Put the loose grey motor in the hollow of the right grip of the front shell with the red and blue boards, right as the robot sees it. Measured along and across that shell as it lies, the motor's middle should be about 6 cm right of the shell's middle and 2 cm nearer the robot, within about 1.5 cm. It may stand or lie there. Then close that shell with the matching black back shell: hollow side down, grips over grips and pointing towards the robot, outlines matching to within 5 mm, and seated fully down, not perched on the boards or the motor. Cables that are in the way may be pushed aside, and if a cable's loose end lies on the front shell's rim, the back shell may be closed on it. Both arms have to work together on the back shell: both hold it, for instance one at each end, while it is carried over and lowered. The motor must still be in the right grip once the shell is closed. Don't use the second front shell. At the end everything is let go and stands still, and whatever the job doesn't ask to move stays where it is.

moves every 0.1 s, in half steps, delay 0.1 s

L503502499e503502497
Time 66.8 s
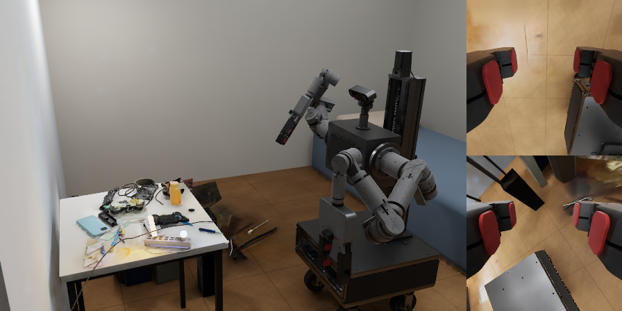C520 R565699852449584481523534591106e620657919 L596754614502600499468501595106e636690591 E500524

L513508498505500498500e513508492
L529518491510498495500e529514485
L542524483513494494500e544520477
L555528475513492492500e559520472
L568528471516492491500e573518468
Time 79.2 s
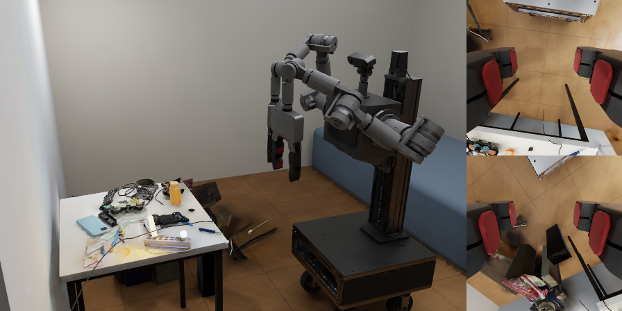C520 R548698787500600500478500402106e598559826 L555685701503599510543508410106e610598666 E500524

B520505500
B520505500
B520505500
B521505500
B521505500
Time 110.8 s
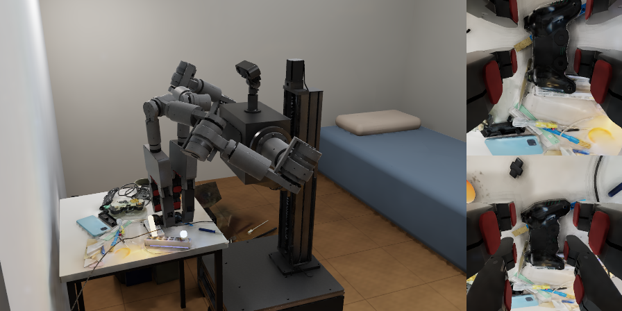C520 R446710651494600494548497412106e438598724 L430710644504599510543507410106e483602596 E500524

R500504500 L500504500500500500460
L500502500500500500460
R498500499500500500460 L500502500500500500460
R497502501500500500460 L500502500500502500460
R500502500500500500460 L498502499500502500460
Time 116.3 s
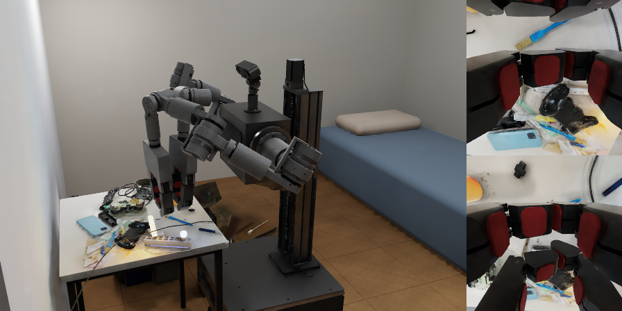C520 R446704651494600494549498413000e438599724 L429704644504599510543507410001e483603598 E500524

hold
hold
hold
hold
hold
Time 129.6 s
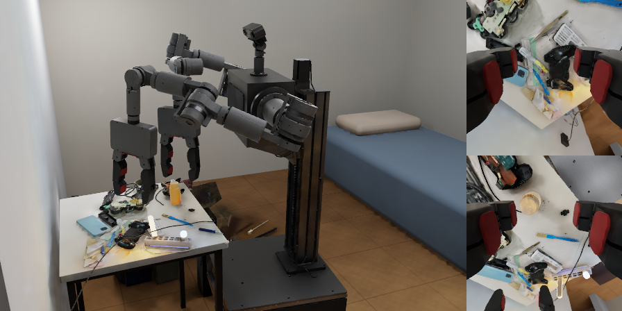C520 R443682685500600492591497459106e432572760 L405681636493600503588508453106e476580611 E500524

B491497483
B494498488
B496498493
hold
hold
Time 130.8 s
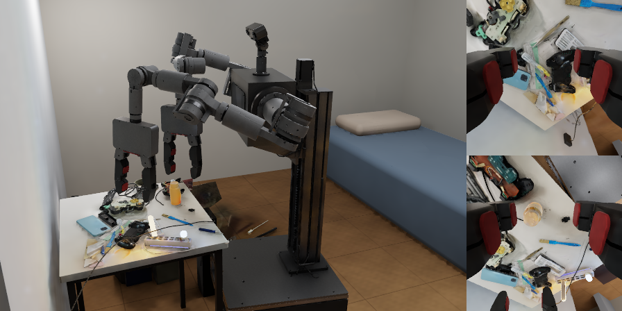C520 R444681691500600492590497456106e436572767 L405682637492600500588507452106e476576610 E500524

R492500511 L498502481495498503500
R491500514 L499504473491496502500
R490500516 L499504473491494502500
R492500511 L500504482493496503500
R492498511 L500508482493496503500
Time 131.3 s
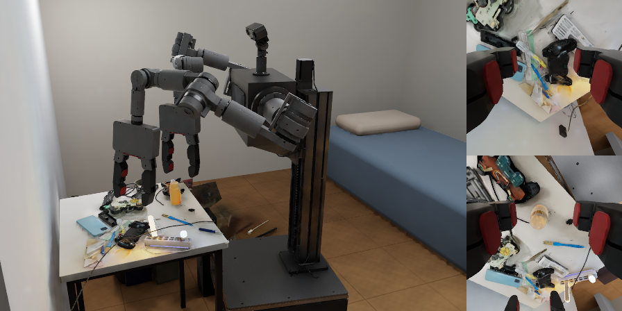C520 R442681694499600492590497456106e435572771 L405683632489599494589507455106e477572607 E500524

R491498514 L499512477491494502500e498500491
R491500514 L499514475491494504500e497502493
R492500511 L499510484493496503500
R492500511 L501512486493496503500
R491500513 L499518485491494504500
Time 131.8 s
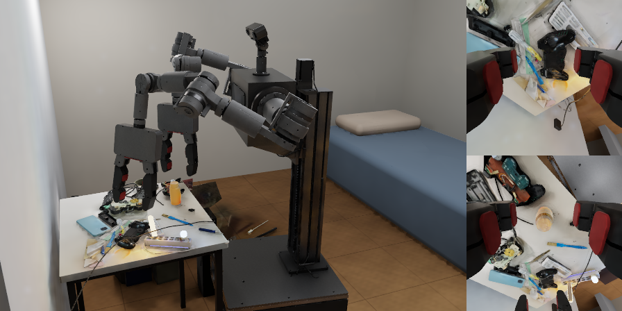C520 R439681697499600492590497456106e435572774 L404686627486598487591507459106e477571607 E500524

R491500514 L501518486491494502500
R493500513 L500516488491496502500
R494500511 L500516490493496503500
R494498509 L501516494e493516494
R494498509 L501514494496498501500e491520492
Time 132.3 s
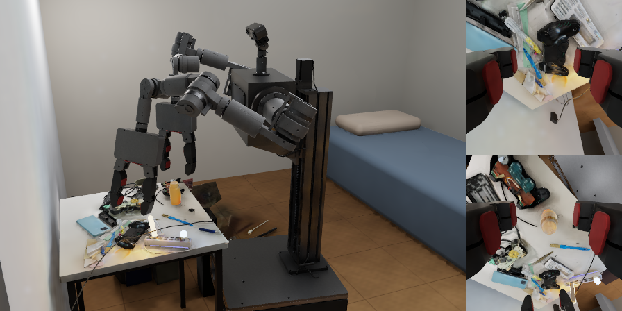C520 R437681700499600492590497456106e434573777 L404690624484597479592507462106e477572610 E500524

R494500509 L499514494496496501500
R494500507 L501514494
R494500507 L501510496498498502500
R497500505 L498508498
R497500505 L498508498498500500500e496516501
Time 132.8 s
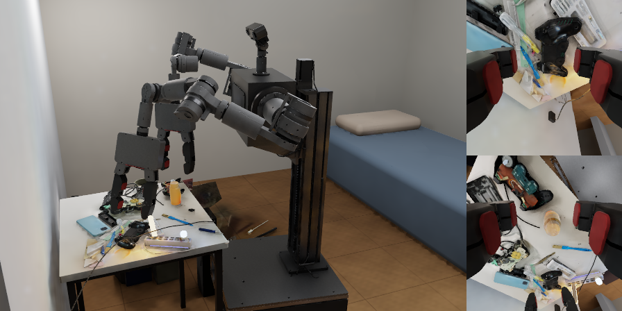C520 R436681702499600492590497456106e434573779 L404693623484596477593507464106e476575609 E500524

R497500505 L500508498498498500500e494518499
R497500504 L503508496
R497500504 L501508496
R497500505e503490507 L498506498498500502500
R497500504e503490505 L500506500
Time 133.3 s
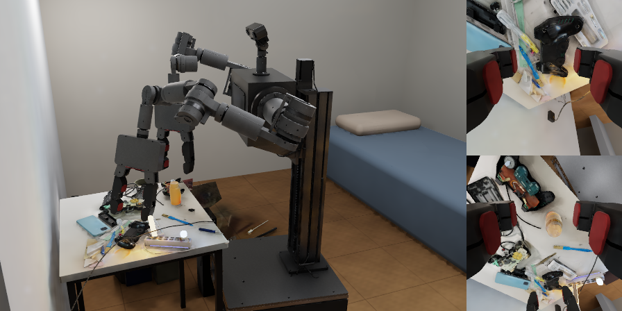C520 R436682704500600493590497456106e434573780 L404695622484596475593506465106e475578609 E500524

R497498504 L500504498
L500504498e493514493
R498500502 L502506500e493518494
R500500502 L500506498498498500500
R499500504 L500504498
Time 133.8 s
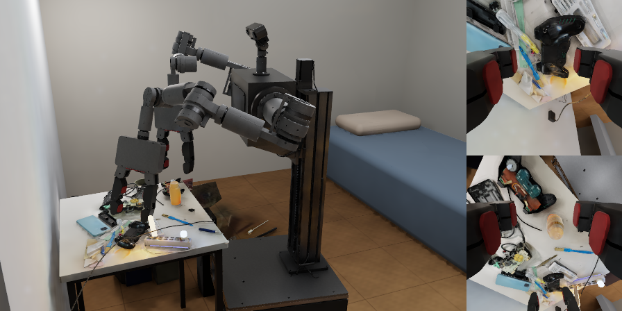C520 R435682704500600493590497456106e434572781 L404696622484595474593506465106e475579608 E500524

R497500504 L502504500
L500504498
R498498502 L500506498
R497498504 L500506500
L500504498498500502500
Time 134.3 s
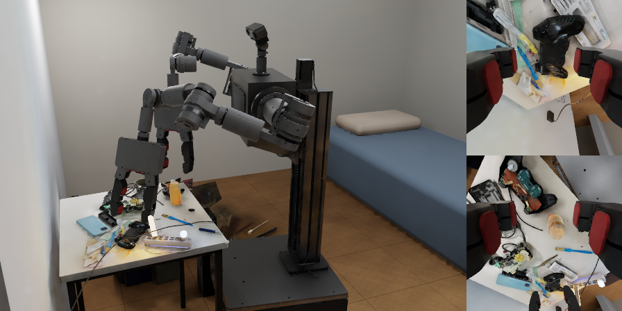C520 R435682705500600492590497456106e434572781 L404697622484595474594506465106e474581609 E500524

R500500502 L500504498
Le495514493
Le495514493
hold
hold
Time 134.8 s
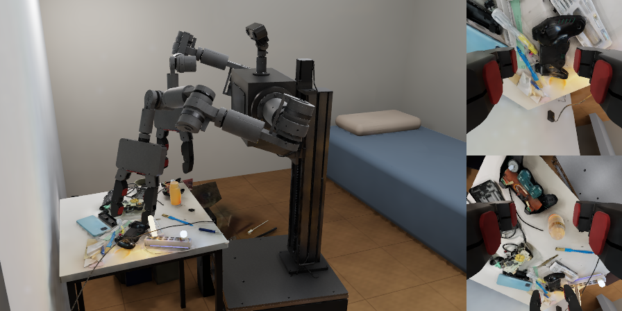C520 R434682705500600492590497456106e434572782 L404698622483595473593506465106e474582608 E500524

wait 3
L502500500500500500488
L502500500500500500488
L502500498500500500492
L503502496
L502502498498500500512
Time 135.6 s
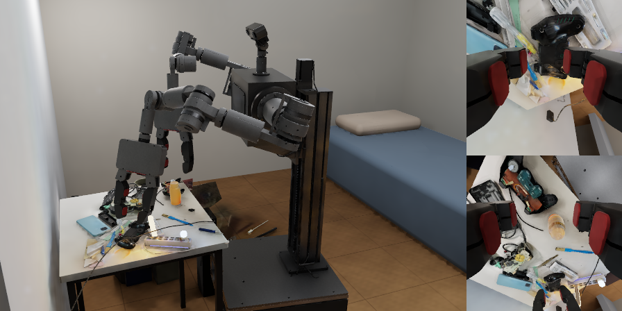C520 R434682705500600492590497456106e434572782 L405699621484595473594506465088e474582608 E500524

L502502498498502500492
L504502499e496504489
L504502499500500500509e497506487
hold
L502502498498502500500
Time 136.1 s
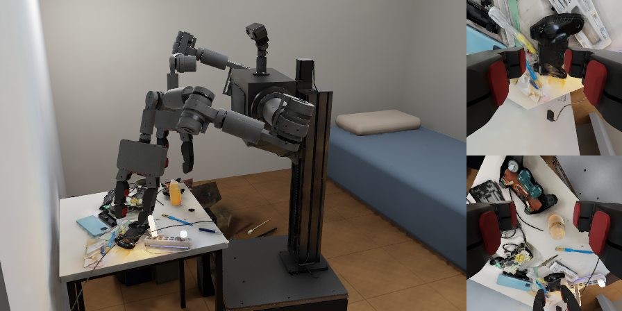C520 R434682705500600492590497456106e434572782 L405699621483595472593506464070e473583606 E500524

L504502499
L505502497
L502502498500500502494
L502502498
L502502498500502500508e497508493
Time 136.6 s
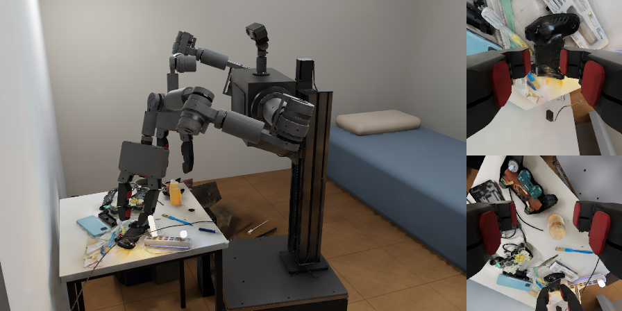C520 R434682705500600492590497456106e434572782 L407701620483594471593505464079e473583606 E500524

Le497510495
hold
L502500500498500500505
L502498500500500500507
hold
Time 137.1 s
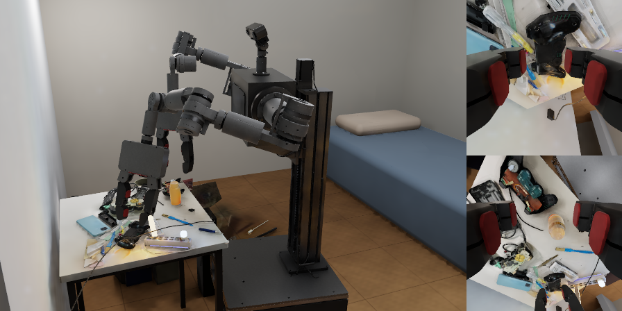C520 R434682705500600492590497456106e434572782 L406700620483594471593506463076e473583605 E500524

hold
L500500502500500500507
L500500500500500500505
hold
hold
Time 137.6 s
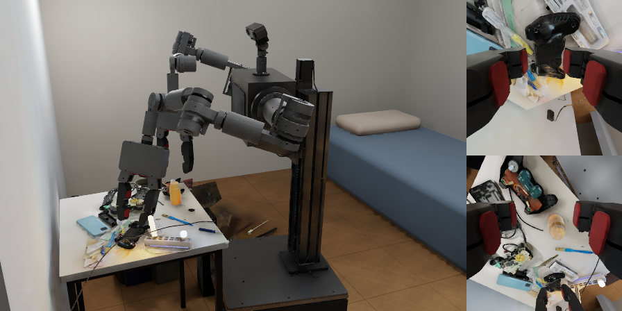C520 R434682705500600492590497456106e434572782 L406700620483594471593506463064e473583604 E500524

L500500500500500500509
hold
hold
L500500500500500500505
L500500500500500500508
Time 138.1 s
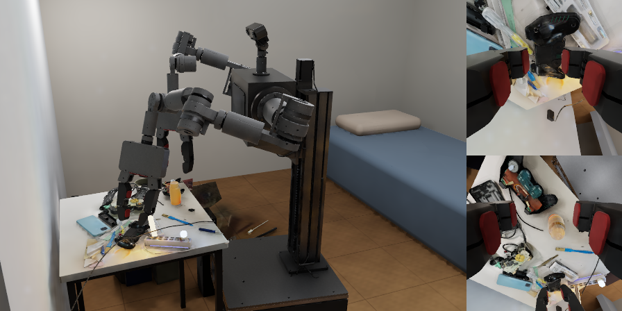C520 R434682705500600492590497456106e434572782 L406700620483594471593506463079e473583604 E500524

hold
hold
L500500500500500500505
L500500500500500500507
hold
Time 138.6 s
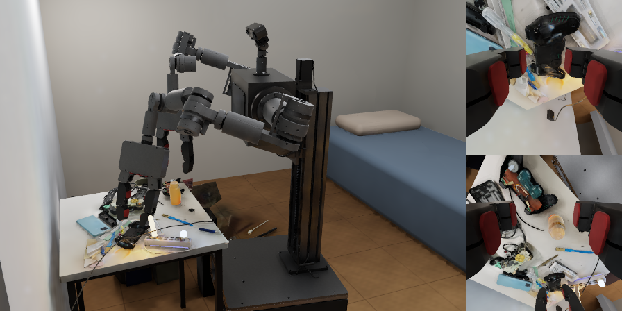C520 R434682705500600492590497456106e434572782 L406700620483594471593506463078e473583604 E500524

hold
L500498500500500500505
L500498500500500500506
hold
hold
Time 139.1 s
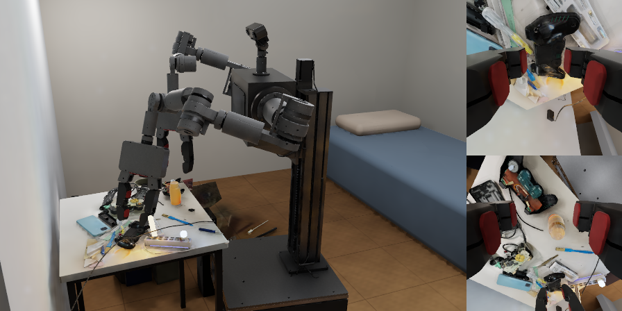C520 R434682705500600492590497456106e434572782 L406700620483594471593506463065e473583604 E500524

L500500500500500500507
L500500502500500500505
hold
hold
L500500500500500500506
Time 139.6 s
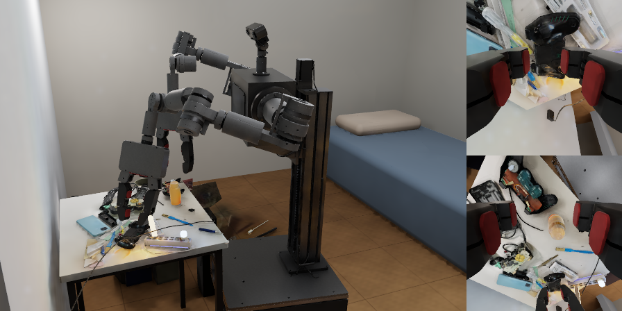C520 R434682705500600492590497456106e434572782 L406700620483594471593506463076e473583604 E500524

hold
hold
hold
L500500500500500500506
hold
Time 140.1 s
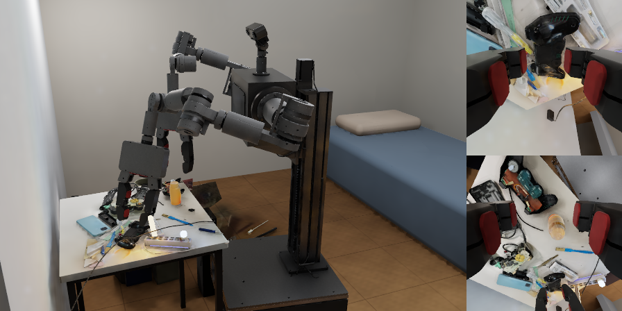C520 R434682705500600492590497456106e434572782 L406700620483594471593506463078e473583604 E500524

hold
hold
L500500500500500500509
hold
hold
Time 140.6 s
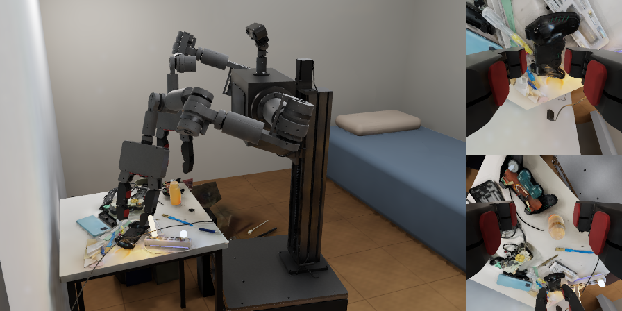C520 R434682705500600492590497456106e434572782 L406700620483594471593506463069e473583604 E500524

L500498500500500500505
L500500500500500500508
hold
hold
L500498500500500500505
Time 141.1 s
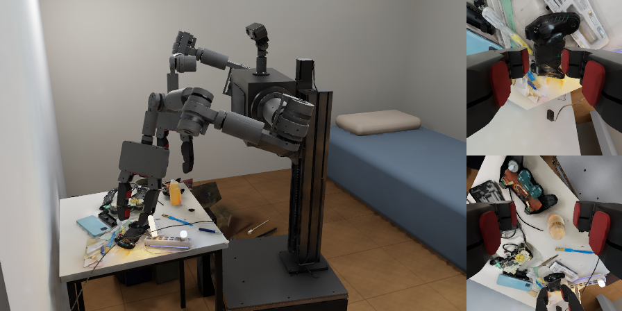C520 R434682705500600492590497456106e434572782 L406700620483594471593506463070e473583604 E500524

L500498500500500500507
hold
hold
L500500500500500500507
L500500500500500500505
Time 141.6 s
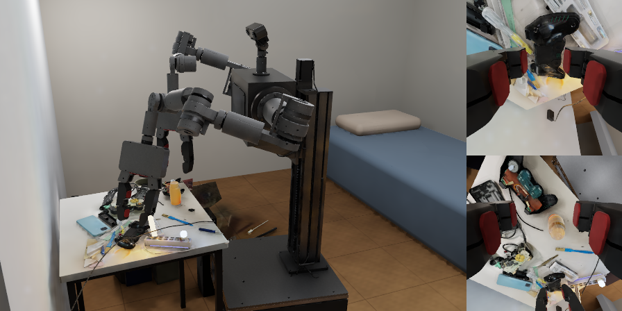C520 R434682705500600492590497456106e434572782 L406700620483594471593506463079e473583604 E500524

hold
hold
L500500500500500500509
hold
hold
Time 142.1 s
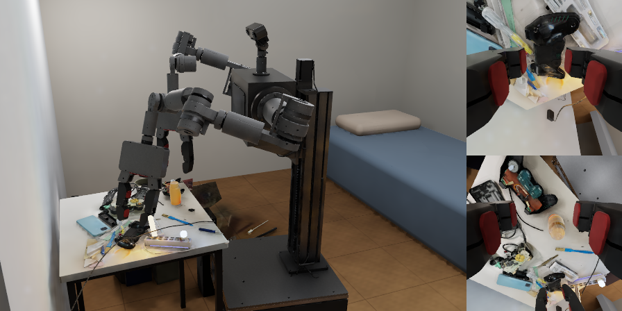C520 R434682705500600492590497456106e434572782 L406700620483594471593506463071e473583604 E500524

hold
L500500500500500500509
hold
hold
L500498500500500500505
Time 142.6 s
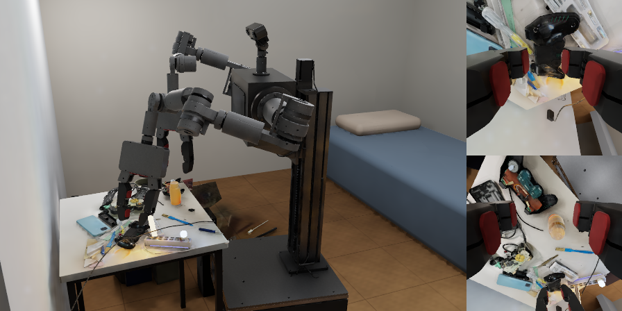C520 R434682705500600492590497456106e434572782 L406700620483594471593506463069e473583604 E500524

L500500500500500500507
hold
hold
L502500500500500500506
L500498500500500500506
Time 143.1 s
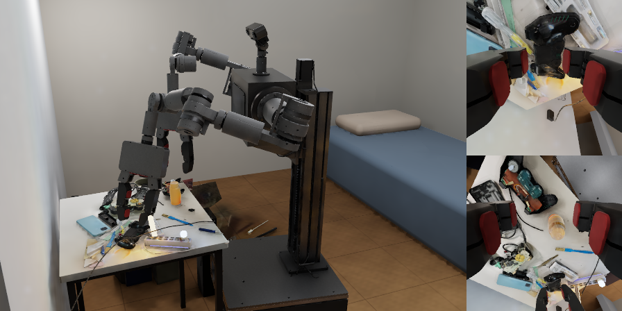C520 R434682705500600492590497456106e434572782 L406700620483594471593506463079e473583604 E500524

hold
hold
L500500500500500500509
hold
hold
